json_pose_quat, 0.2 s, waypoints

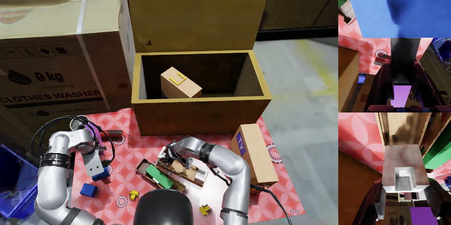R 331 23 88, 23 45 -87, -89 46 0, 53. L 290 267 190, 15 6 -99, -37 93 0, 22. Camera 3 0 899, 55 1 -83, 0 -100 0
{"right": {"position": [0.331, 0.023, 0.088], "rotation": [0.221, -0.502, 0.825, 0.136], "gripper": 0.053}, "left": {"position": [0.290, 0.267, 0.190], "rotation": [0.080, -0.188, 0.979, 0.017], "gripper": 0.022}}

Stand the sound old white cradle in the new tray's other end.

{"right": {"position": [0.332, 0.022, 0.082], "rotation": [0.221, -0.501, 0.825, 0.137], "gripper": 0.012}, "left": {"gripper": 0.000}}
